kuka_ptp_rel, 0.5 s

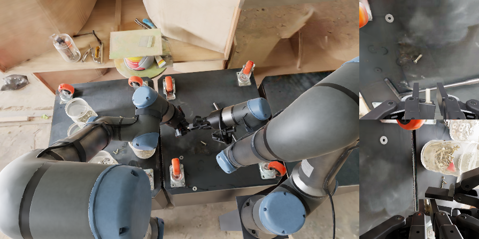R joints -61 -108 -150 22 122 222, 367 -64 184, 16 70 -70, 0 70 71, 9. L joints -100 -98 -134 -34 64 259, 370 -40 176, 0 -44 -90, 100 0 0, 24. Camera -16 11 1074, 43 -3 -90, -10 -100 -2

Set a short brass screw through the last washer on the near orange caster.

R: PTP_REL {A1 -0.17, A2 0.48, A3 -0.11, A4 -0.42, A5 0.12, A6 -0.16}
R: GRIP(0.0)
L: PTP_REL {A1 0.75, A2 1.64, A3 0.07, A4 -2.02, A5 -0.23, A6 0.83}
